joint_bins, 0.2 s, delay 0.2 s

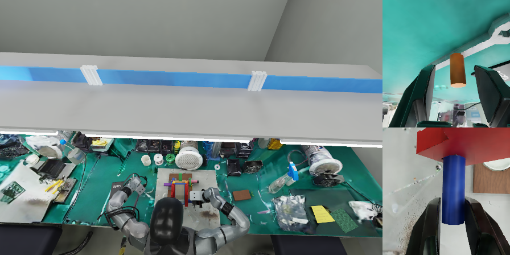R joints -51 -71 41 -29 27 36 61, 214 -93 92, -5 52 -85, 99 10 0, 19. L joints -81 73 -99 18 27 3 -50, 318 347 26, 27 45 -85, -83 56 4, 39. Camera -48 -66 1090, 64 3 -76, 7 -100 2

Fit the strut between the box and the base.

128 128 128 128 128 128 128 51 128 129 128 127 128 129 128 120
